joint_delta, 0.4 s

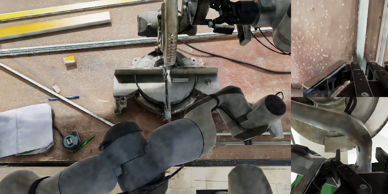R joints 99 -71 -88 -112 22 121 -96, 588 -195 419, 1 100 0, -100 1 0, 65. L joints -66 59 -2 -64 1 123 -158, 295 -406 15, 0 -1 -100, -100 0 0, 12. Camera 29 -13 1097, 38 0 -93, -2 -100 0

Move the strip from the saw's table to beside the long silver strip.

R500500500500500500500499 L501497501499498500501488
